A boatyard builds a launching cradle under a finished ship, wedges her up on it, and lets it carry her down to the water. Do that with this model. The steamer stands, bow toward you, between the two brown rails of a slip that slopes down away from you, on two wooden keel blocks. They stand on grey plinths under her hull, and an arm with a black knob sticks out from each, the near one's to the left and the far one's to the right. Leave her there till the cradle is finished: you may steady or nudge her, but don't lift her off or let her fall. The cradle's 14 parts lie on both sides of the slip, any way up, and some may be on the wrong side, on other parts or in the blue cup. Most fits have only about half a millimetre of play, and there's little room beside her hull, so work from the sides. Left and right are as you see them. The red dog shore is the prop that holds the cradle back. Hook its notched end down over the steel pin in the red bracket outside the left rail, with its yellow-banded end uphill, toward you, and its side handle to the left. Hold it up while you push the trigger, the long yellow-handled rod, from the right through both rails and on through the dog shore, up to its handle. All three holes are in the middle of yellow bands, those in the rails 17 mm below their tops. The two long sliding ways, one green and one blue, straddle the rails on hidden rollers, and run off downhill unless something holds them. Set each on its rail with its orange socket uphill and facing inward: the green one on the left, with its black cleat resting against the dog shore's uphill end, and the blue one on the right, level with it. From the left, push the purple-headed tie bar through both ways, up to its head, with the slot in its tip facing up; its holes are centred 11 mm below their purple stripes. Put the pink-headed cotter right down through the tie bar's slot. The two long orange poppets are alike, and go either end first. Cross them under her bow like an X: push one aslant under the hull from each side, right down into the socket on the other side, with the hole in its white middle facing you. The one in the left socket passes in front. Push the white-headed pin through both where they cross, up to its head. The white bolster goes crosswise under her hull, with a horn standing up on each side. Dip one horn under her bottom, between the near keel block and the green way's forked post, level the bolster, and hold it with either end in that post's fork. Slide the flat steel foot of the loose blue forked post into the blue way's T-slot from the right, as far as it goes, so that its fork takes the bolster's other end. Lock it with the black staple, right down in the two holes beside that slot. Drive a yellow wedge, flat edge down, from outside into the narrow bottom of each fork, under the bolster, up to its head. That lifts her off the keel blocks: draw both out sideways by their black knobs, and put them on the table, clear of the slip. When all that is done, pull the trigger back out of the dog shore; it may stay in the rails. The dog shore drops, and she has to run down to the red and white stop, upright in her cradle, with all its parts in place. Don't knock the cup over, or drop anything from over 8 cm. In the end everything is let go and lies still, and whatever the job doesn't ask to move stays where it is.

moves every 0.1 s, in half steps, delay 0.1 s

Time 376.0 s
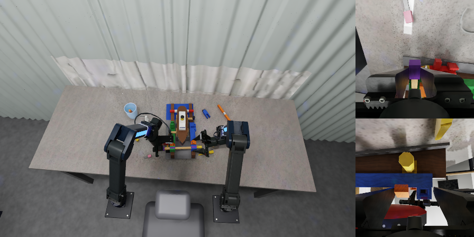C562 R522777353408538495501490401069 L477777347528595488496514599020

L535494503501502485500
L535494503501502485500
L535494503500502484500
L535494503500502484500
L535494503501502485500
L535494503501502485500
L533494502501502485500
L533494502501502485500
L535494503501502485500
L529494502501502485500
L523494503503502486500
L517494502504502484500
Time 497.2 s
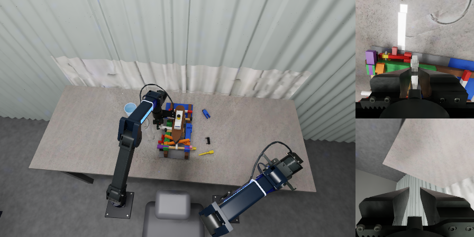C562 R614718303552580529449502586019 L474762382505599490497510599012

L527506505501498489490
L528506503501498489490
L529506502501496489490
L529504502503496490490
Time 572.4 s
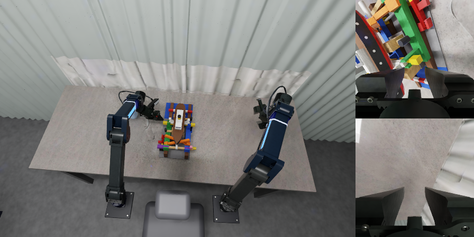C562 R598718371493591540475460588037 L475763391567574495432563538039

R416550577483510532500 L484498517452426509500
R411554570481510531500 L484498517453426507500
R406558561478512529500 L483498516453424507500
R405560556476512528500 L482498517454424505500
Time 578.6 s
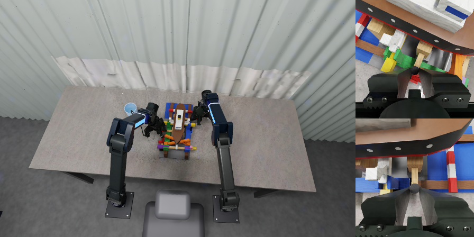C562 R521774398450586496509510599015 L482771377547588506529491405016

R545498497501500498490 L448498504
R551496498 L440496507
R551496498 L439496508
R553498494 L437496507
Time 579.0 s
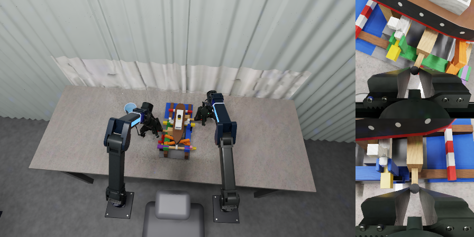C562 R529774397450586496510510599015 L474771377547588505529490405016

R554498492 L437494507
R557496494 L434492508
R559494495 L434490508
R562494494 L432490509
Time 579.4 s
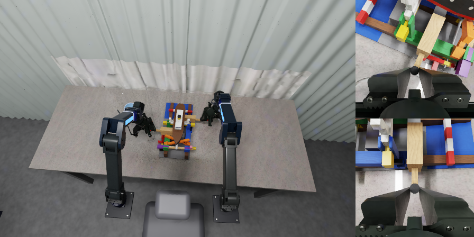C562 R539774396449586496510510599015 L463771378546589505529490405016

R566496492 L433490512
R562508490502500496490 L436504509506502497490
R558520488 L439518508511502497490
R552532492509498496490 L442534507514502496490
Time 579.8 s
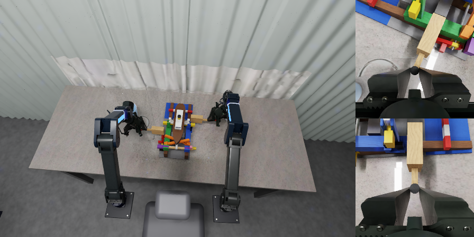C562 R550774395449586497511510599015 L449772379544590506530492405016

R549540497515498497490 L445540509517502493490
R544546498515498497490 L453538511517502493490
R539540503515498497490 L461532513515504492490
R525528504511498497490 L477522513512502495490
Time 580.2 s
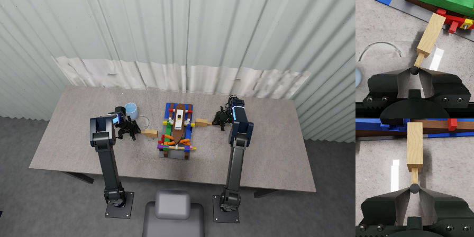C562 R557781393450587501510505599015 L440780378544589511530496405016

R513522505508498498490 L490516510510502494490
R506512506 L502506510507502495490
R504510502 L502500510506502494490
R502506501 L500498509
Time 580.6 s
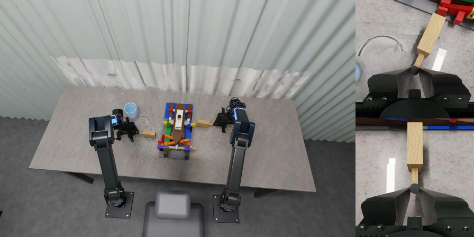C562 R560785393451587505510500600015 L436785379545588513529499404016

R503506499 L501498507
R503504499 L499498506
R503504499 L499498506
R503504499 L499498506
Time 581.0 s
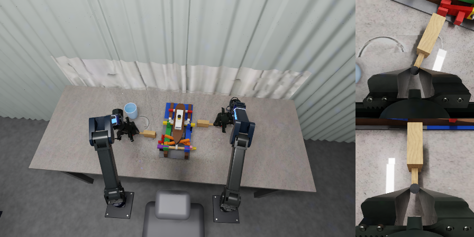C562 R560785393451587505509499600015 L436785379546588513529499404016

R503504499 L500498504
R503504499 L500498504
R503504499 L498498504
hold
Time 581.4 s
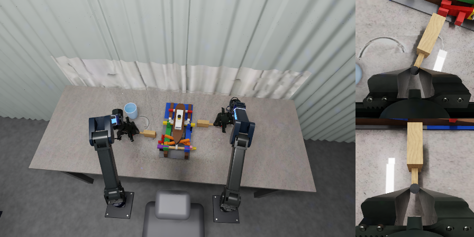C562 R560785394451587505509499600015 L436785380546588514529500404016

hold
hold
hold
R500500500500500500521 L501498498500500500521
R500500500500500500521 L501498498500500500521
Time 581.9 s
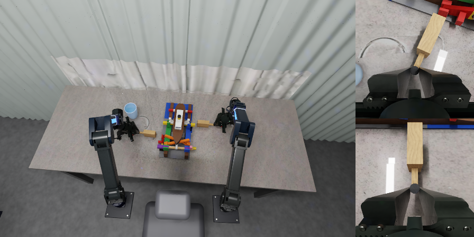C562 R561786393451587505509499600016 L436785380546587514529501404017

R500500500500500500517 L501500498500498500517
hold
hold
L499496502
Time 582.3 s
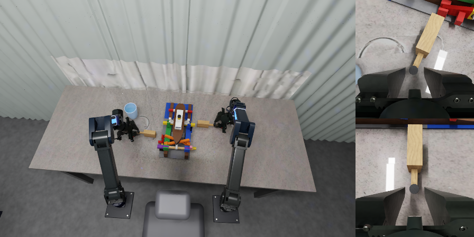C562 R561786393451587505509499600034 L436785380547587514529500404035

hold
hold
hold
hold
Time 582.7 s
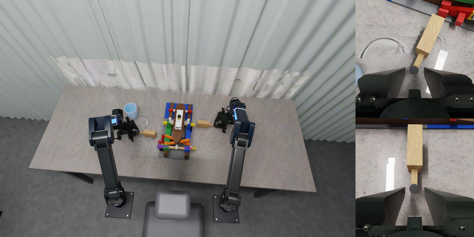C562 R561786393451587505509499600034 L436785380547587515529501404035

hold
R503492499 L496492500
R504484500 L494484499
R508462498 L490464497
R514444496503498499500 L489450494499504502500
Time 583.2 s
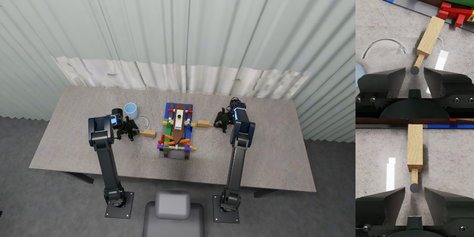C562 R561785393451587505509500600034 L436783380546587515529501404035

R513442489511482501500 L487434491510514507500
R509450482520468501500 L489426487518526514500
R504466468528448503500 L490416481528540524500
R499470463537436504500 L490410476533550531500
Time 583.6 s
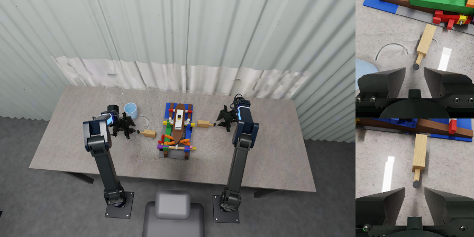C562 R563776391449586505497492600034 L434769379544588519521510403035

R497472462543430505500 L491408470538558536500
R497470462546428507500 L491410466538562539500
R496470464549428506500 L490416459536562542500
R496472461551428507500 L490418456534562543500
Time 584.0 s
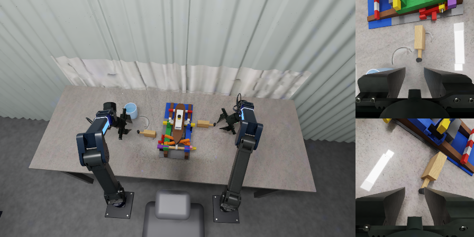C562 R563772383444583503459468585034 L432751373532591527484533407035

R494472460554430506500 L490422451533562545500
R492472460555430507500 L487424448532562546500
R490472463558432506500 L487430443531562548500
R488474467560432507500 L485434442530562550500
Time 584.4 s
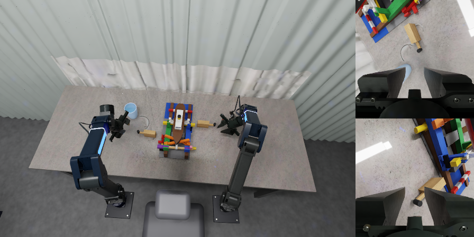C562 R562768374438579502432445548034 L430736364519591537443541429035

R476490473560434507500 L485440438526562553500
R463504480562434508500 L485444438525560554500
R447520485563436509500 L485452440521556554500
R439526490564436507500 L484458441519552553500
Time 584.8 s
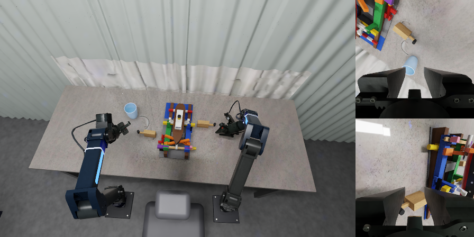C562 R559768368434575503425434499034 L428724352506588548412527461035

R430526490566436508500 L485468451516544547500
R433524489566438508500 L489474458512538541500
R434522483567440511500 L492484473510526528500
R436520480567440511500 L494488486506518519500
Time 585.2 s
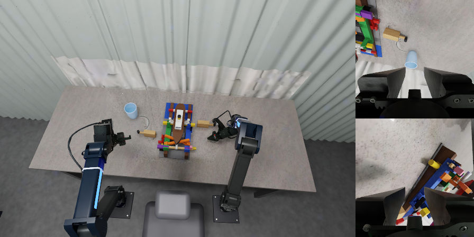C562 R547775363429570502439440448034 L425719342496583555401504486035

R438518476567442511500 L499492497504510509500
R437514473569444512500 L501494503503506504500
R443510472564448511500 L503494504
R447506472561452512500 L503494504
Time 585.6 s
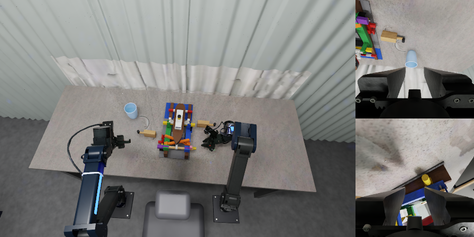C562 R537781356425566501467463413034 L425718340494582556400499491035

R451506481549462510500 L502494505
R455508487536472508500 L502494505
R465506497521486507500 L502494505
R473504499510494507500 L500494504
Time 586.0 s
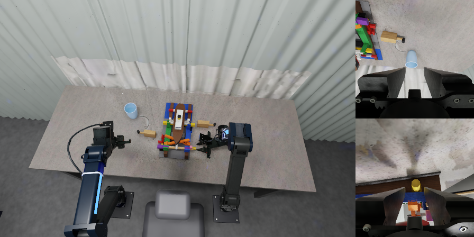C562 R529784352422563501489487402034 L425718340494582556400498491035

R483498502503498506500 L501496503
R490494502
R494492499
R494492499
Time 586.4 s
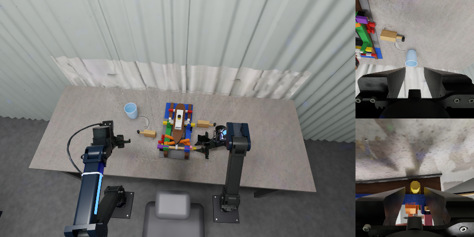C562 R527785352422562501491490401034 L425717341494582557400498492035

R494492499
R494492499
R494494499
R496496500
hold
